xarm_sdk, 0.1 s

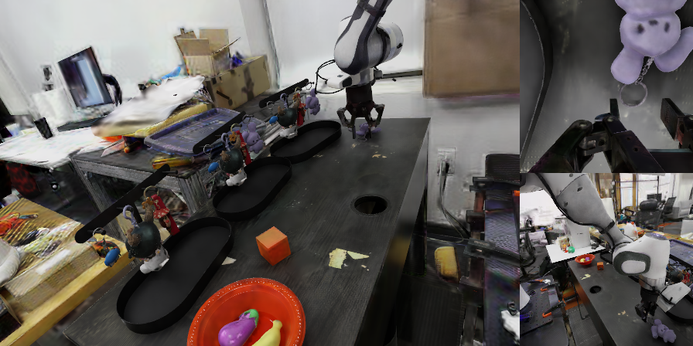R 508 -376 26, -1 2 -100, -99 -10 1, 45. Camera 243 539 449, 54 -70 -46, -84 -50 -22
arm.set_servo_cartesian([507.6, -375.6, 25.7, 179.5, 1.1, -84.0])
arm.set_gripper_position(437)

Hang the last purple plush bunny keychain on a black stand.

arm.set_servo_cartesian([511.0, -382.8, 14.0, 180.2, -0.1, -83.9])
arm.set_gripper_position(438)
